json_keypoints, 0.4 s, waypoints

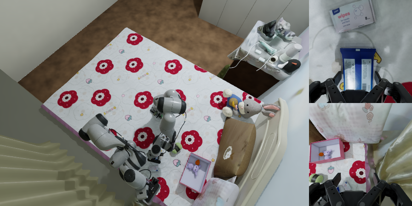R 352 -359 432, 48 0 -88, -1 -100 -1, 90. L 187 -113 21, 0 0 -100, -91 -41 0, 89. Camera 296 -279 1729, -24 32 -91, 80 60 0
{"right": {"points": [293.7, -359.4, 537.4, 352.2, -304.1, 432.8, 351.3, -413.7, 431.8]}, "left": {"points": [187.4, -112.8, 141.0, 137.0, -135.3, 21.2, 236.7, -90.7, 20.7]}}

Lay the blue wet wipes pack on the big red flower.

{"left": {"points": [188.9, -117.5, 140.2, 138.6, -140.0, 20.4, 238.3, -95.1, 20.0]}}
